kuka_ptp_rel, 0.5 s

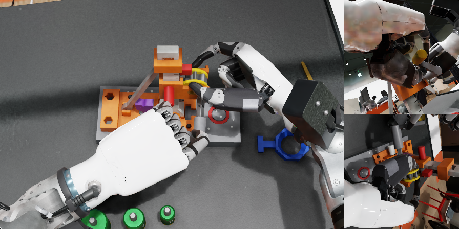R joints -31 -15 -2 34 -3 -9 29, 404 -36 158, 18 97 -18, 98 -18 1, 21, tips 11 85 182, 0 122 182, -11 82 116, -28 85 117, -46 87 119. L joints -60 53 -93 10 52 7 56, 321 -20 152, 53 -62 -57, 12 73 -67, 10, tips 6 -88 181, -4 -117 177, -16 -83 118, -33 -83 117, -51 -87 118. Camera 94 36 769, 39 -5 -92, -14 -99 0

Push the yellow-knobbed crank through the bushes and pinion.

R: PTP_REL {A1 -0.11, A2 0.04, A3 -0.22, A4 0.09, A5 -0.13, A6 -0.02, A7 0.21}
R: GRIP(0.0)
L: PTP_REL {A1 2.44, A2 3.27, A3 0.30, A4 -8.38, A5 1.52, A6 7.51, A7 -5.18}
L: GRIP(0.0)
